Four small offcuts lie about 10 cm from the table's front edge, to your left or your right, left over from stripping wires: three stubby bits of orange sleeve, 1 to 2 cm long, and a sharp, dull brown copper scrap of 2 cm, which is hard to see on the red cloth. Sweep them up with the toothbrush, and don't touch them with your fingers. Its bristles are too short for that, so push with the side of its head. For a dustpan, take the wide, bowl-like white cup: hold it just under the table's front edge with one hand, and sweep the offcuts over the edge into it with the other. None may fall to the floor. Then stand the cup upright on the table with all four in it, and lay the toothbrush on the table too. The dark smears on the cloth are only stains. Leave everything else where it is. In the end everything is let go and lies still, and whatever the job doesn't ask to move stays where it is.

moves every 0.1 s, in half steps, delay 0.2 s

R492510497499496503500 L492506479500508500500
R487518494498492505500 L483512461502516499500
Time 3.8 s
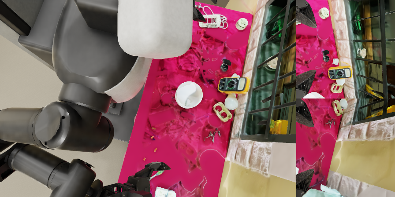C580 R521684210581559501502499400093e396641250 L565685370569558457449497414093e437645397

R469544486497486514486e481452445 L464526422503534501486e505446564
R455560478496478519486e479440427 L451536392503546503486e525440589
R440576471495474526476 L441546379504552505479
R437580470493472526482 L443544376503552503485
R440580471494472524477 L440540375501554504481
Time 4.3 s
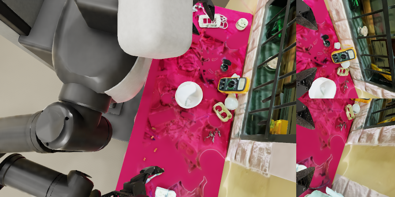C580 R515693207574566510516497401081e393633240 L558690353556559443429500430081e441638408

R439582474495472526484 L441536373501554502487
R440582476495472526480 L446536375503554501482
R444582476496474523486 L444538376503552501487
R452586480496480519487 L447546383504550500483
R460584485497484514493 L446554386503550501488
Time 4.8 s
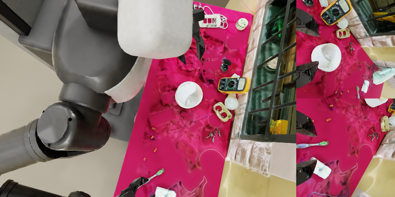C580 R500713200554581522542497409050e396627224 L544700321524562425405500470055e465642423

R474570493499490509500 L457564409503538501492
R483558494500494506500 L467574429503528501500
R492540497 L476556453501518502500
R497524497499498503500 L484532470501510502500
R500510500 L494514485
